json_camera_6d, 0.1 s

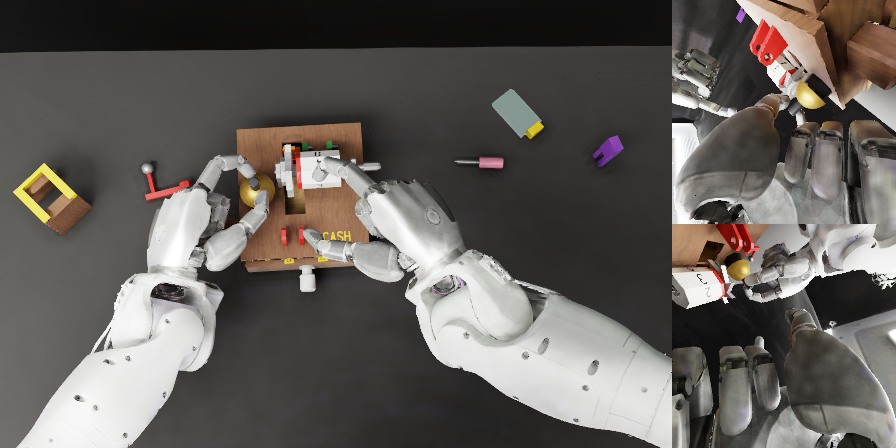R -18 -19 867, -84 -13 53, -15 99 1, 54, tips -55 -61 198, -51 -124 197, -23 -75 100, -5 -78 94, 15 -85 83. L -100 -50 958, 75 -44 49, -55 -82 12, 21, tips -41 82 194, -39 110 193, -17 77 102, 2 78 96, 21 80 84. Camera 1026, 0 -23 -97
{"right": {"position": [-0.018, -0.019, 0.867], "rotation": [0.528, 0.074, 0.846, -0.152, 0.988, 0.008], "gripper": 0.054, "thumb": [-0.055, -0.061, 0.198], "index": [-0.051, -0.124, 0.197], "middle": [-0.023, -0.075, 0.100], "ring": [-0.005, -0.078, 0.094], "little": [0.015, -0.085, 0.083]}, "left": {"position": [-0.100, -0.050, 0.958], "rotation": [-0.352, 0.360, 0.864, -0.555, -0.824, 0.117], "gripper": 0.021, "thumb": [-0.041, 0.082, 0.194], "index": [-0.039, 0.110, 0.193], "middle": [-0.017, 0.077, 0.102], "ring": [0.002, 0.078, 0.096], "little": [0.021, 0.080, 0.084]}}

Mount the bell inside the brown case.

{"right": {"position": [-0.018, -0.019, 0.868], "rotation": [0.529, 0.075, 0.845, -0.152, 0.988, 0.007], "gripper": 0.055, "thumb": [-0.055, -0.061, 0.198], "index": [-0.051, -0.123, 0.197], "middle": [-0.023, -0.075, 0.100], "ring": [-0.005, -0.078, 0.094], "little": [0.015, -0.085, 0.083]}, "left": {"position": [-0.101, -0.051, 0.958], "rotation": [-0.369, 0.314, 0.875, -0.442, -0.887, 0.132], "gripper": 0.023, "thumb": [-0.040, 0.083, 0.194], "index": [-0.039, 0.110, 0.193], "middle": [-0.017, 0.077, 0.102], "ring": [0.002, 0.078, 0.096], "little": [0.021, 0.080, 0.084]}}
